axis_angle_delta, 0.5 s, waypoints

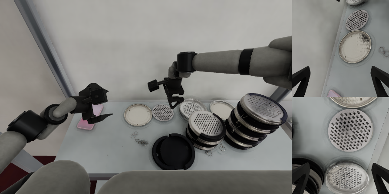R 531 -64 136, 0 2 -100, 99 12 0, 89. L 443 201 203, 55 -65 -53, -80 -24 -55, 89. Base. Camera 65 63 618, 71 -2 -71, -1 -100 2

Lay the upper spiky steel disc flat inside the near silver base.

right position: 3.0 -1.1 -7.6; rotation: -0.33 0.05 0.94 3.4
left position: 0.0 0.0 0.0; rotation: -0.87 0.10 0.48 0.1
base: 0.0 0.0 0.0
